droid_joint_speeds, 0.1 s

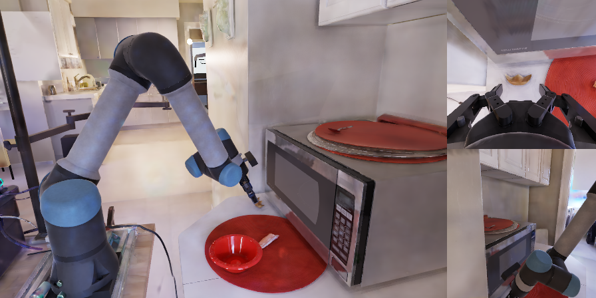R joints -152 -55 117 -177 -103 26, 512 356 47, 47 -1 -88, -2 -100 0, 85. Camera 258 -603 552, 14 94 -30, 99 -15 -2

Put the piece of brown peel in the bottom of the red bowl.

[-0.01, 0.02, -0.03, 0.01, 0.00, -0.01, 0.00]
